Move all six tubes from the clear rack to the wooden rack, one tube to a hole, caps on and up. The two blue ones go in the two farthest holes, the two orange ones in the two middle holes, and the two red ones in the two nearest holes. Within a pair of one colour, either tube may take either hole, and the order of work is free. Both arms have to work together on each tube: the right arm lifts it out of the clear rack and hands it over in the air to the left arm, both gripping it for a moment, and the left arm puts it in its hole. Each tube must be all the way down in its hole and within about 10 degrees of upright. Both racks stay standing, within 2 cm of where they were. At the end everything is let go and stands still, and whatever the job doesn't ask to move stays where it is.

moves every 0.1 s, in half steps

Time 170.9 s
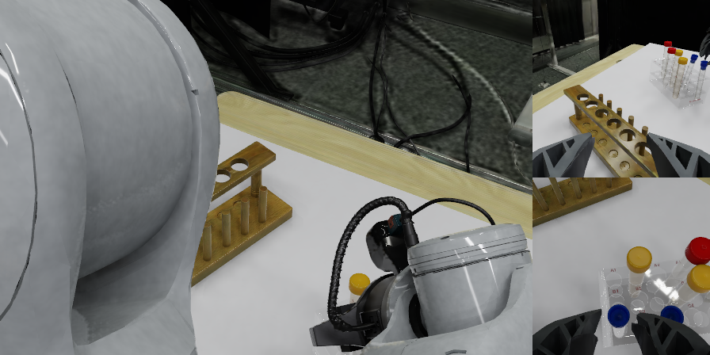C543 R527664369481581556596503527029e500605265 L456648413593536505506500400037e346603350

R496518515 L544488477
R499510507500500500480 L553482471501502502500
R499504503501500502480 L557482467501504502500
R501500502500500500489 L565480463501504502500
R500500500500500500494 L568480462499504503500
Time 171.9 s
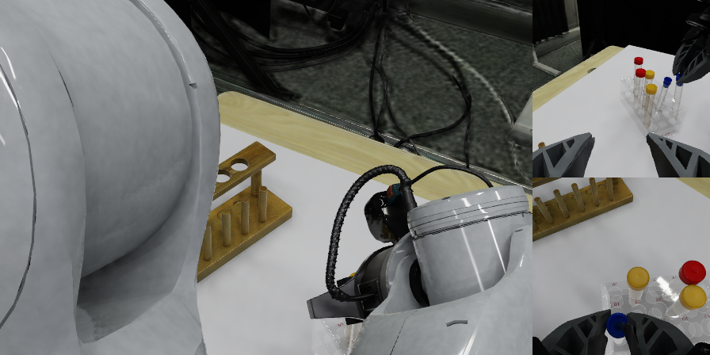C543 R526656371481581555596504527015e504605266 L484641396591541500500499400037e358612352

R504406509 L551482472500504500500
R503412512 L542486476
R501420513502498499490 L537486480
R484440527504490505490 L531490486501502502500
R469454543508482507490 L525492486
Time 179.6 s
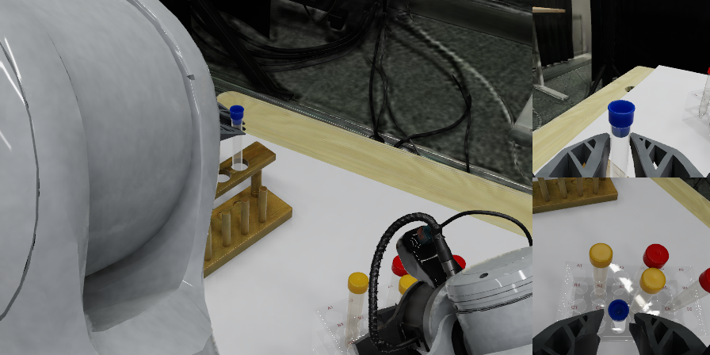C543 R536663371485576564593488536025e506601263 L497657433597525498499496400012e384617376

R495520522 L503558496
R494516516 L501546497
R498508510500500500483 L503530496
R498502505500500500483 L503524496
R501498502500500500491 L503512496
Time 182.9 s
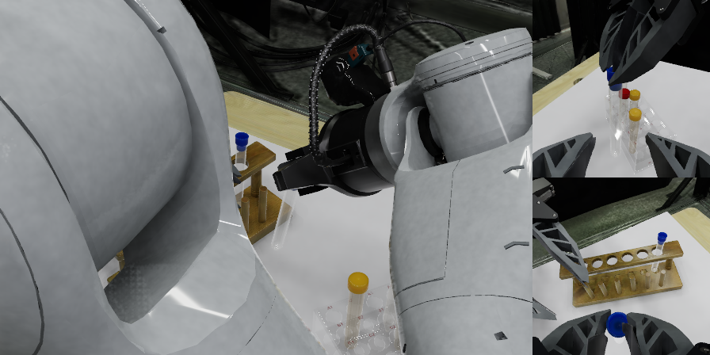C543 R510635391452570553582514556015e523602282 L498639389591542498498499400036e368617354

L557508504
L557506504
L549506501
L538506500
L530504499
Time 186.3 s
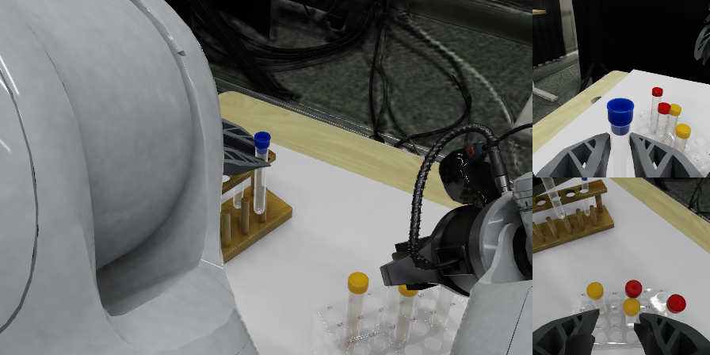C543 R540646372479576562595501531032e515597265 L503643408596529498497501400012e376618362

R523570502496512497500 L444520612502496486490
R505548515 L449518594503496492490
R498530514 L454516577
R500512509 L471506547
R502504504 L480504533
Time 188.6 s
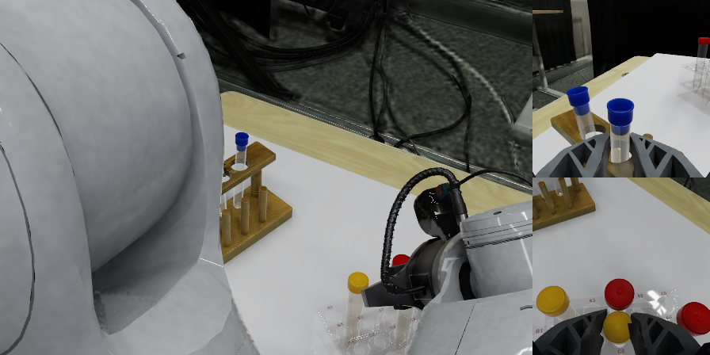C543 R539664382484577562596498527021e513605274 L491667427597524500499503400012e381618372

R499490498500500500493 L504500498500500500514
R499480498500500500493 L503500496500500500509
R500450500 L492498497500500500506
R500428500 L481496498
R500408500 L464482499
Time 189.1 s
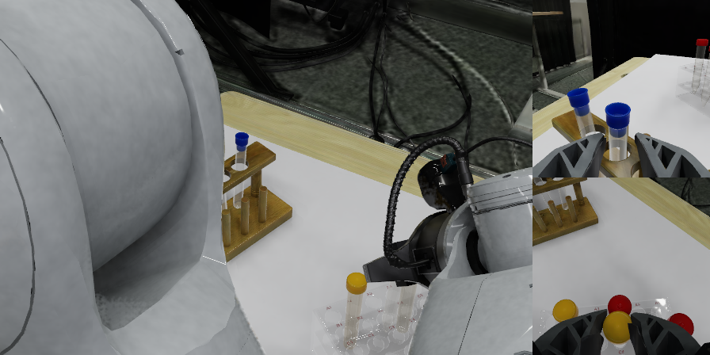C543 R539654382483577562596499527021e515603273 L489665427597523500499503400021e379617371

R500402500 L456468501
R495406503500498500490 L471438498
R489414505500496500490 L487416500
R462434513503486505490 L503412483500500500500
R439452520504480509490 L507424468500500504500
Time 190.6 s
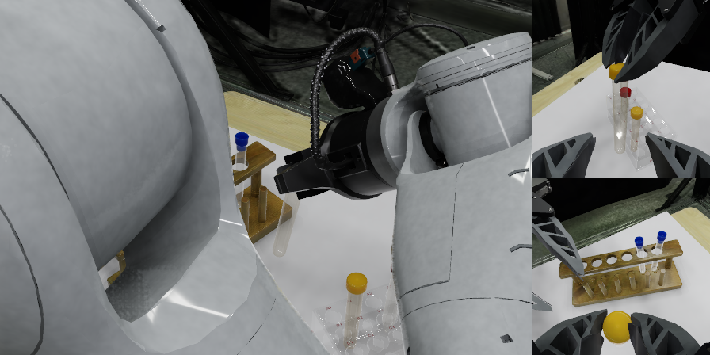C543 R510635390452569554582514556020e524601281 L495638390591542498498500400036e366615354

hold
hold
L511502499
L522504499
L544508499
L559512499497500499500
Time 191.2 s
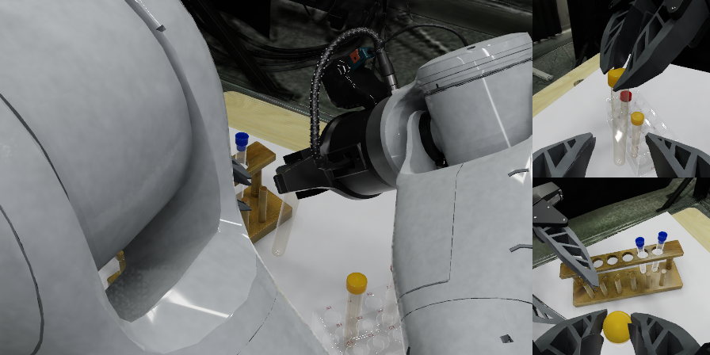C543 R510635390451569553582514556020e524601281 L501639389591542498498499400036e370617355

L559510499
L550510499
L538506500
L530504499
L516504501500500500464
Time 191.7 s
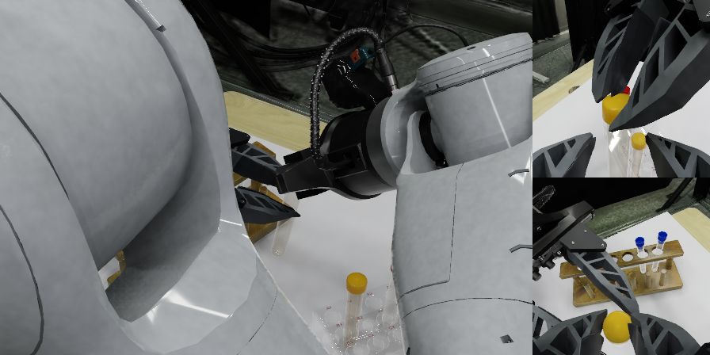C543 R510635390452569553582514556020e524601281 L511641389591541497498498400029e380620356

L506502499500500500464
L501500502502500499479
L500498500500500500486
L500500500500500500486
L500500500500500500486
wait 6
R500500500500500500514
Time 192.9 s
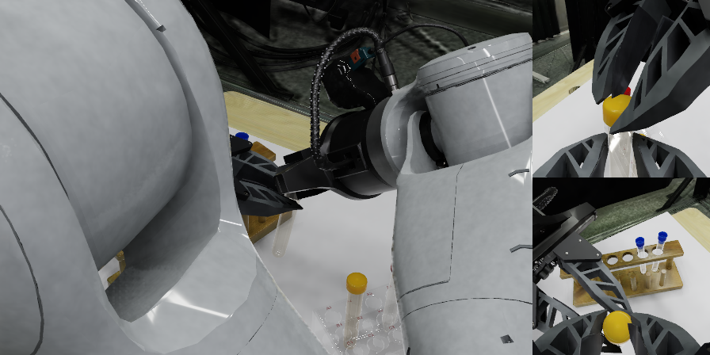C543 R510635390451569553582514556022e524601281 L511641389591541498498499400015e380620357

R500500500500500500510
R500500500500500500506
hold
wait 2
R505494496
R509488491
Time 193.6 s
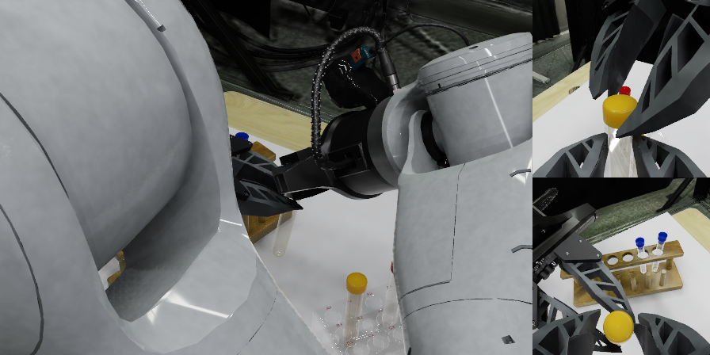C543 R510634390451569554582514556030e524601280 L511641389591541498498499400015e380620357

R520476477
R529468467499502498500
R544486457498510492500 L494500507501500497490
R549508449498518490500 L489502514
R554542440496526486500 L471508533501498493490
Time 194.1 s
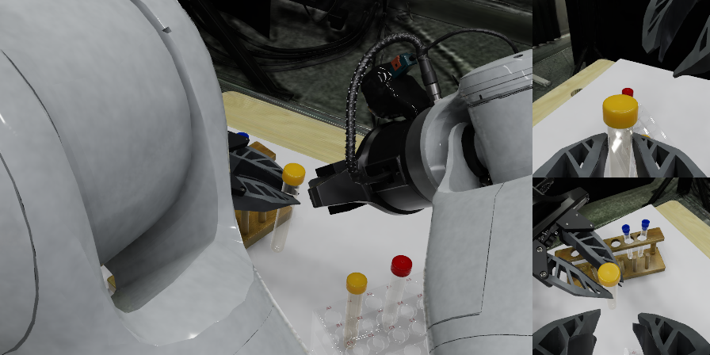C543 R520632381460572557587509548030e521598271 L510641391592538498498500400015e379619357

R555564439495532485500 L459508545501498488490
R543578449496530486500 L440518570501498488490
R533582462497528488500 L431518585502498486490
R514574487497518495500 L424522597503496488490
R501566506497508499500 L423522595502498490490
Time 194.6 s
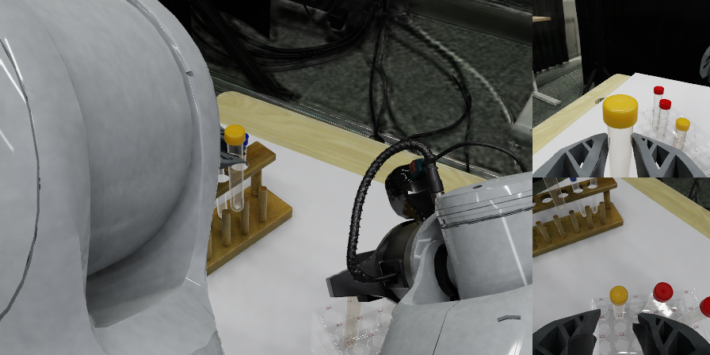C543 R530650373482576562596500528030e508600262 L496643409597525498498501400015e370617361

R494546516 L437520582
R494528516 L450514572
R498512510 L468506546
R499504503 L478506532
L491502513
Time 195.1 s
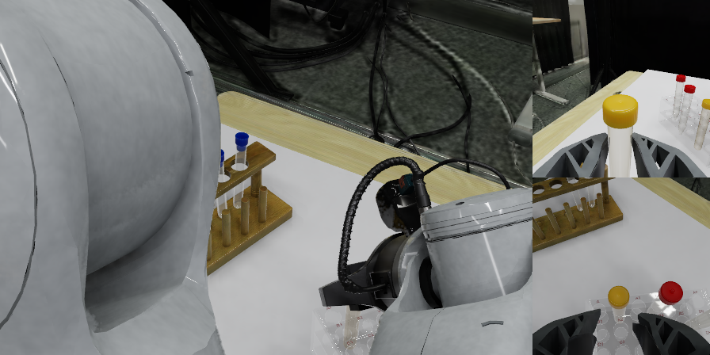C543 R529655375482576562596500528030e508602265 L486645421597525499499502400015e368615366

L496502506
hold
hold
R500506504 L498508501
R498512510 L498516501
R492524521 L500538500
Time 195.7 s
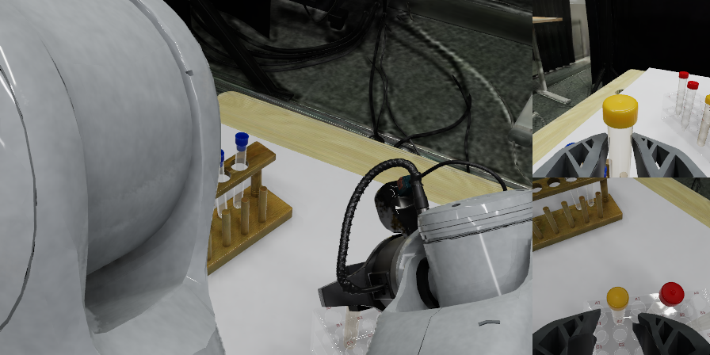C543 R529657376482577562596500528030e508603266 L486648422597524500499502400015e368615367

R488534530 L501554497502500499490
R488532530 L501566497
R489528525 L501570497
R493520519 L502558499
R494516516 L502546499497500504490
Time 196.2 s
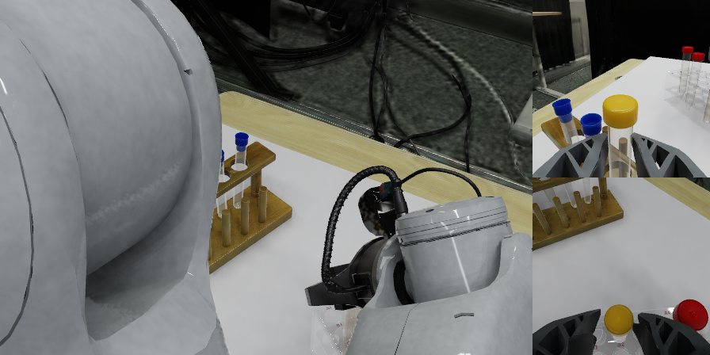C543 R526664382482577562596500528030e507606271 L486662422597524500499502400015e373617367

R498508510500500500483 L503530501
R499504503500500500483 L503522501497500504490
R500500500500500500490 L502512499
R500500500500500500493 L502506499
R500488500500500500493 L502502499500500500514
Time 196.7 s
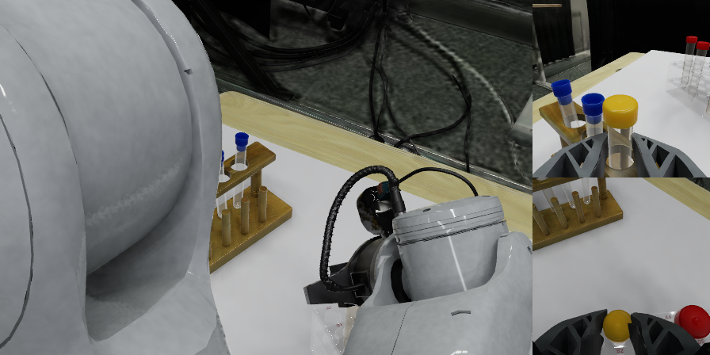C543 R526664383482576562596500528021e508607271 L486666422597526500500501400015e374617368

R500478500500500500493 L501502497500502500509
R500446500 L492498497500502500506
R500422500 L481496498
R503404501 L465482501
R503398501 L455472499
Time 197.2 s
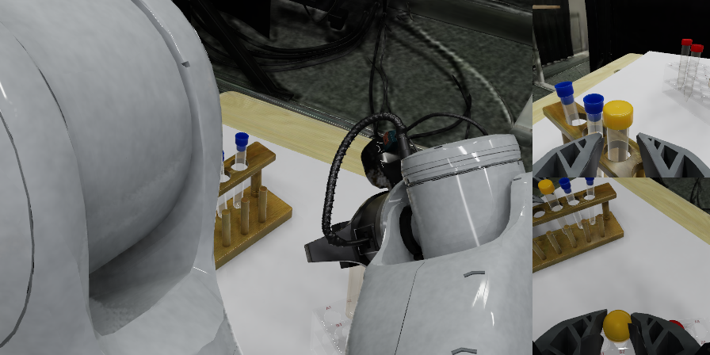C543 R526648383482577561596501527020e511604271 L482663422597526499499501400023e371616367

R495410504500496500490 L467442500
R491422509501492502490 L484420499
R467448520504480509490 L503414488501500502500
R445466530505468515490 L509424476
R441490530504466518490 L527438439501502506513
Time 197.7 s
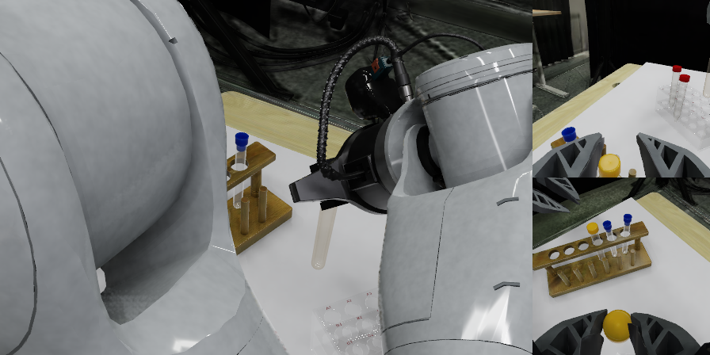C543 R517634387465573558590509543020e519602275 L481646419596528499499501400026e363613364

R447500529505468515490 L539450413501502511513
R463506520502478510490 L552464388500502513508
R477504513501486506490 L554474384498502514500
R490500507499494503490 L548482398498504510500
L539486418499504507500
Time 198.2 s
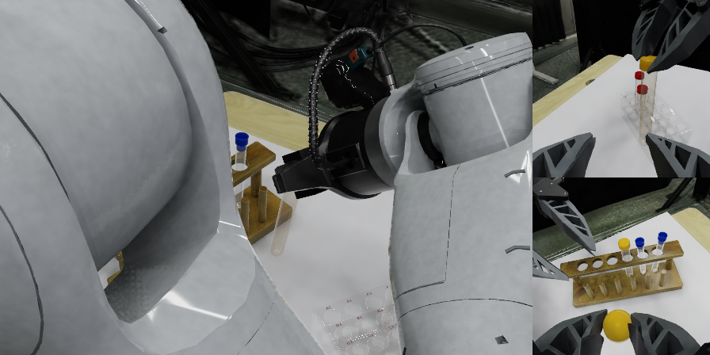C543 R510635390452569554582514556020e523602281 L492639396592540499498500400036e363614357

L526494446499502507500
L516494464
L507498486
L501500493
hold
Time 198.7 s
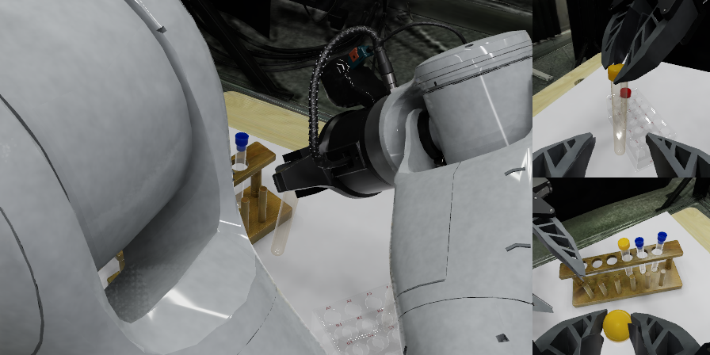C543 R510635390452569553582514556020e523602281 L495638390591542498498500400036e366615355

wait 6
L511502499
L522502501
L543506502497498499500
L558510502
L557510500
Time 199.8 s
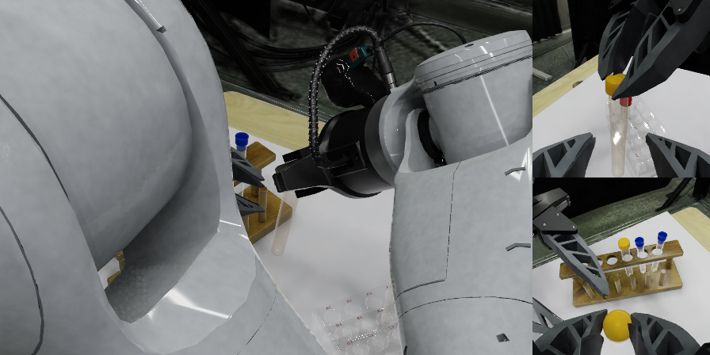C543 R510635390452569553582514556020e523602281 L504640389591541498499498400036e373618356

L549506501499502498500
L537504503
L529504502
L516502501500500500464
L507500501500500500464
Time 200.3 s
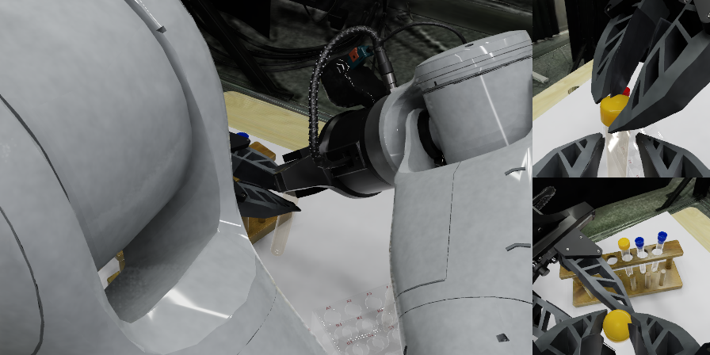C543 R510635390452570553582514556020e523602281 L511641389591541497498498400018e379620357

L501500502500500500478
L500500500500500500486
L500500500500500500486
L500498500500500500486
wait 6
R500500500500500500514
R500500500500500500510
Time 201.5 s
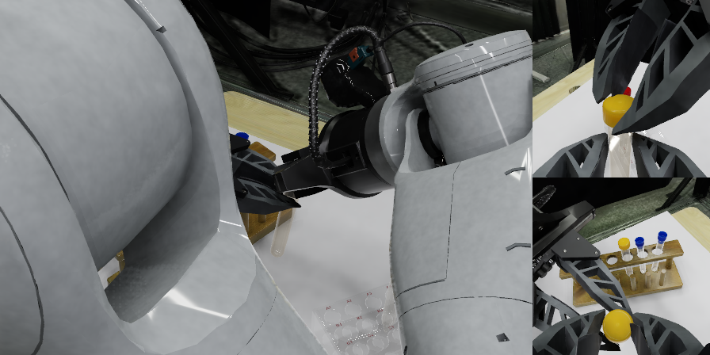C543 R510635390452570553582514556027e524602281 L511641389591541498498498400015e379620357

R500500500500500500506
hold
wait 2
R506492493
R511484486
R531474472
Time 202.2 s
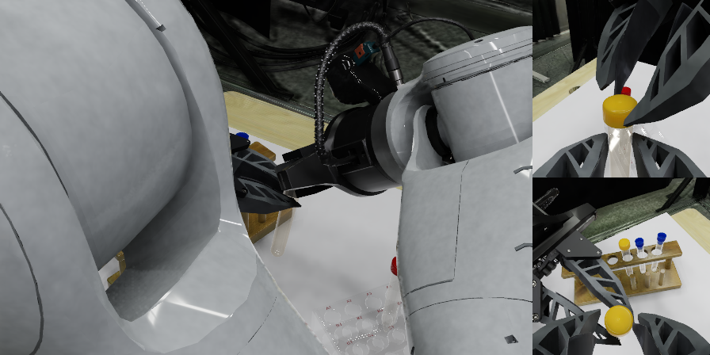C543 R511633388451569553582514556030e524601280 L511641389591541498498498400015e379620357

R549466462499502498500
R582488458498510492500 L494502505
R606514457499516489500 L485504511501500497490
R624542458499520487500 L466506527501500493490
R632556461498522486500e503478474 L451510536500498491490
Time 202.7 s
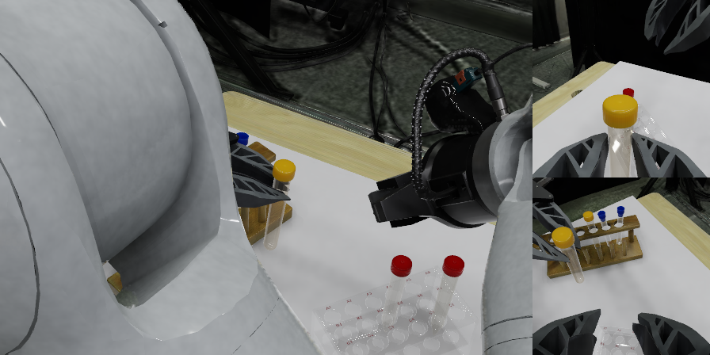C543 R535634379463572558588507547030e525596273 L507641392593537497498499400015e376619358

R620566469496522486500e505486487 L427516556501498488490
R609570474494520487500 L414518566500498487490
R568570495497514493500 L407524581502496490490
R537568514498508496500 L412522581502496490490
R508550518 L428518573
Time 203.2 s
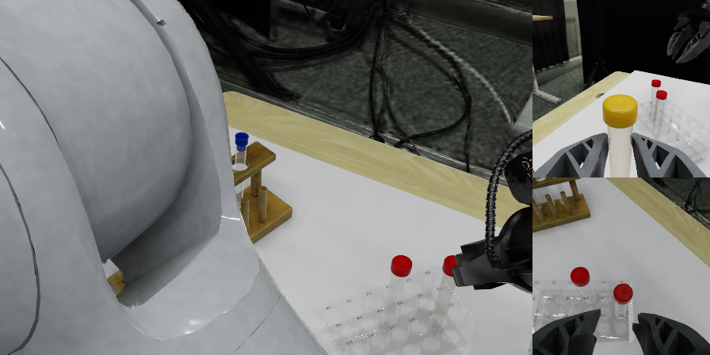C543 R554650377477576560593500536030e526596273 L488644409597526499499500400015e364614360

R499530516 L444518566
R496514511 L467508544
R497506504 L480504533
L492500515
L495500509
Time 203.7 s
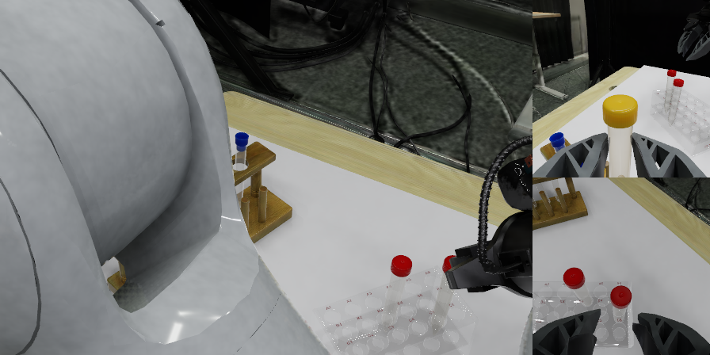C543 R553653379477576560593500536030e525597276 L481646417596526499499500400015e362613363

hold
hold
R500506504 L499508503
R498512510 L498516501
R492524521497500504500 L499536498502500499490
R488534530 L503552496
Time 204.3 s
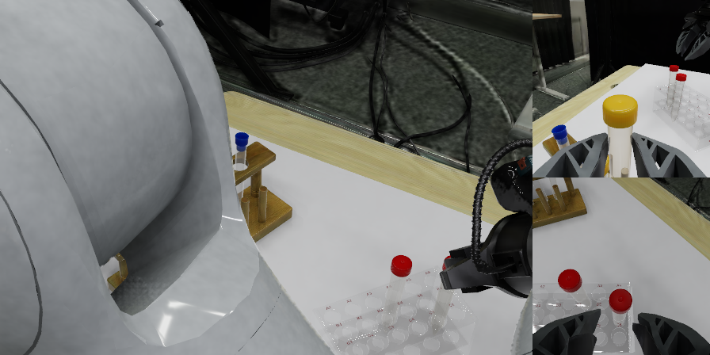C543 R553657382476577560593501536030e525599278 L481650417597526500500501400015e363614363

R490532531497500504500 L503566496
R490528527 L502568499
R494520520 L501558497
R492518515 L501546497
R497508508500500500483 L503532496
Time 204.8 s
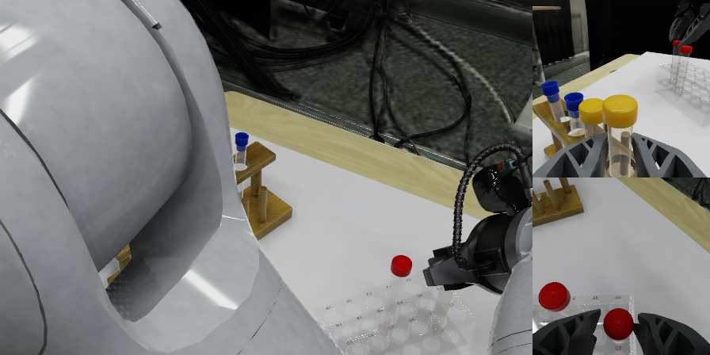C543 R551663387475577559593503536026e525601283 L481664417597526500500501400015e367615364

R499502503500500500483 L503524496
R503500501500500500490 L503512496
R500500500500500500493 L504504498
R500490500500500500493 L504500498500502500514
R500480500498500501493 L503500496500502500509
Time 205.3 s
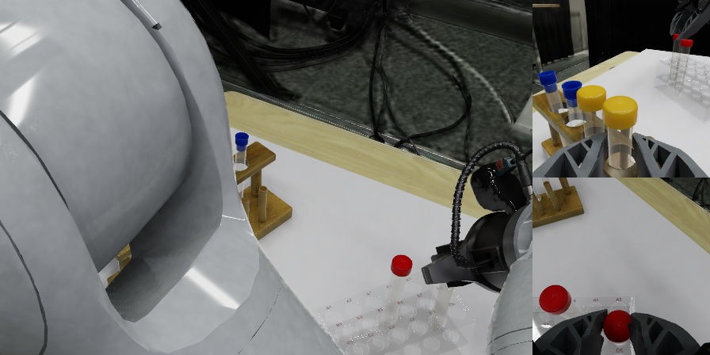C543 R550662387475577559593503536020e525602284 L481666417597526500499501400016e369616364

R503452501 L492498497500500500506
R504430503 L483496497
R506410504 L467484500
R505404502 L456472501
R501402502 L467444500
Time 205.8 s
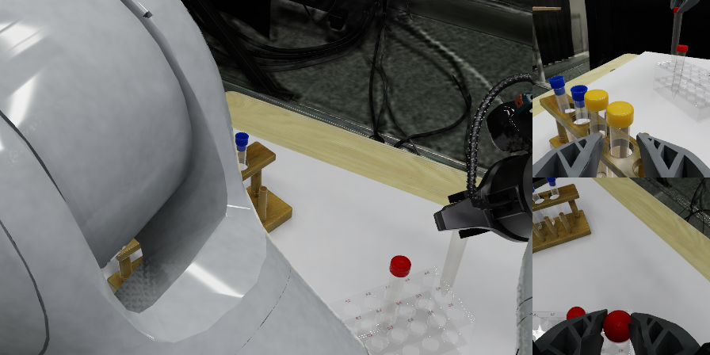C543 R551643387475578558593504535020e529597282 L475661417597526500499501400023e363614363

R497402504 L486422498
R472422506503494501490 L504414489501502502500
R451440508504490505490 L513424481
R412474506504486509504 L536438450501500506513
R392498506504482509500 L554448426501500511513
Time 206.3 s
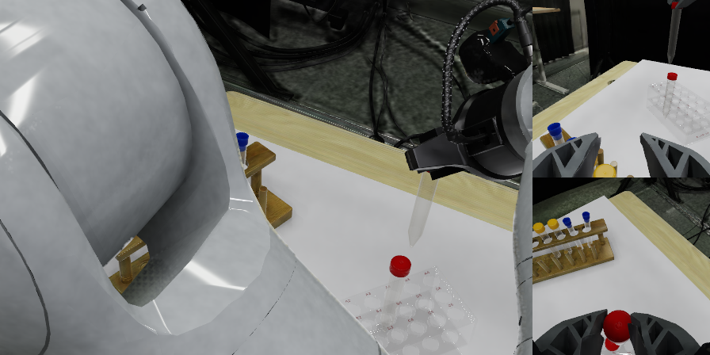C543 R538629389468575558590506543020e531595281 L478644412595531500500501400031e357611360

R376520505501480513490 L568462404500504513508
R375528505502482514490 L573472402498504514500
R393526503503484512504 L564480415498502510500
R412522501502486510500 L554480431499502507500
R445514501501492506490 L536490454498502505500
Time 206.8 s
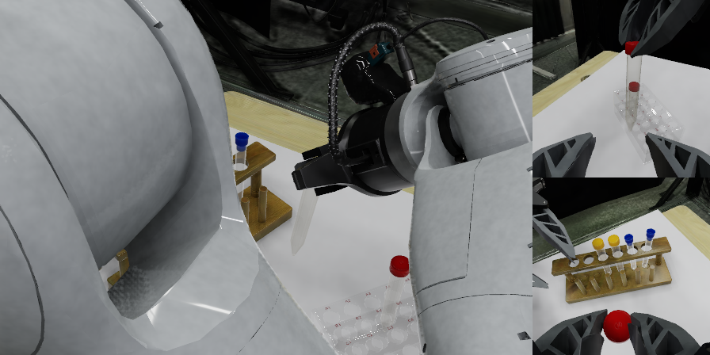C543 R513634390453570554583513555020e525600280 L493639392591541498498499400036e363614356

R463508502500494504490 L524490471
R485504500501498502504 L510496489
R494500501 L504498494
R497500499500500500490
hold
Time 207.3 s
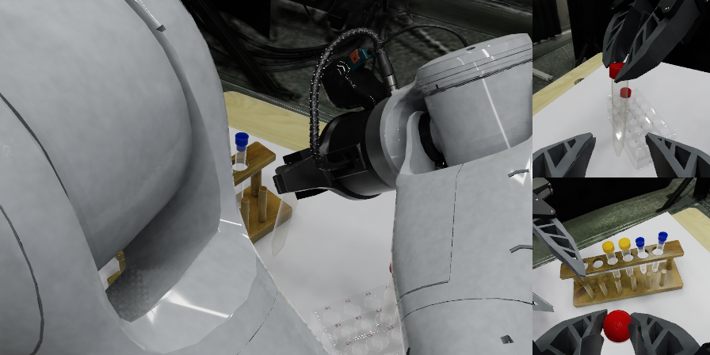C543 R510635390451569553582514556020e524601281 L495638389591541498498499400036e365615355

R500500500500500500504
hold
R500500500500500500490 L511502499501500502500
L521504501
R500500500500500500504 L542506500
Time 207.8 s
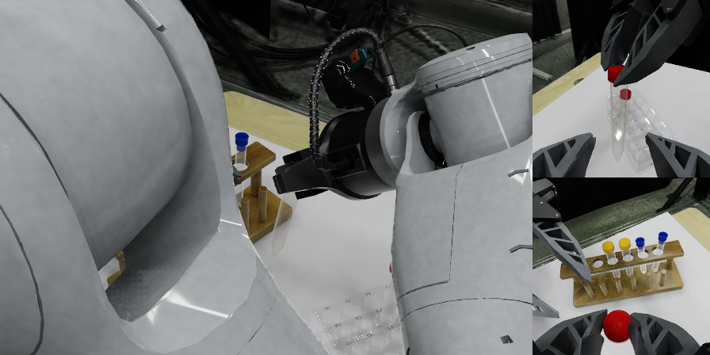C543 R510635390451569553582514556020e524601281 L498639389591542498498500400036e367616356

L558510502
R500500500500500500490 L559510499
L548508500
R500500500500500500504 L535508499
L529506500
